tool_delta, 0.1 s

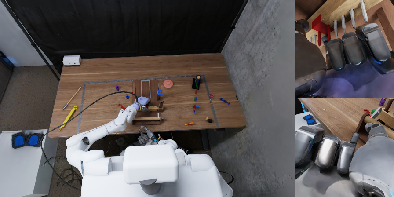R -44 1228 440, -68 -11 72, 46 -83 30, 23, tips -59 -150 235, -56 -179 235, -27 -148 136, -6 -149 133, 15 -156 127. L 19 1259 610, 27 96 -3, 5 1 100, 25, tips -53 155 228, -53 190 229, -23 156 128, -5 159 123, 14 165 116. Camera 1304, 0 87 48, 100 0 0

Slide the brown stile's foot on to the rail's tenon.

R500500500500500500501t500499500i500501500m500500500 L500499504501507501475t500500500i500500500r500500500
